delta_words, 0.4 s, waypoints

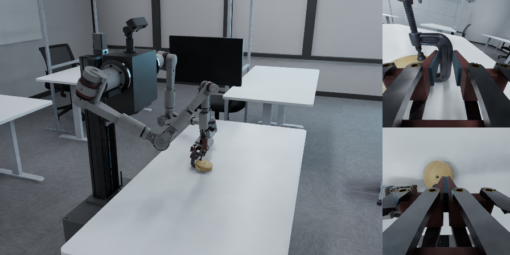R 70 730 1713, 1 100 -1, -34 -1 -94, 0. L 16 804 1766, -37 11 -92, -92 -18 34, 21. Camera 865, 0 34 94, 100 0 0

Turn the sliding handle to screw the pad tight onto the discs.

R left 22 up 4 away 5 tipleft 1 L right 1 down 2 away 1 tipaway 2 close 21
